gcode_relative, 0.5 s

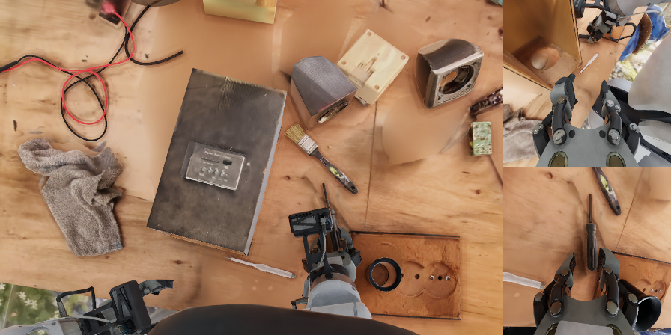R 278 -116 21, 59 0 -81, 32 -92 23, 40. L 134 136 140, 47 -76 -44, -85 -53 1, 42. Camera 207 21 1054, 17 3 -98, 16 -99 0

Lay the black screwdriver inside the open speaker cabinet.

T1 G91 G1 X1.4 Y-1.1 Z0.1 A0.0 B0.0 C-0.5 S0.0
T2 G91 G1 X0.0 Y0.0 Z0.0 A0.0 B0.0 C0.0 S41.9
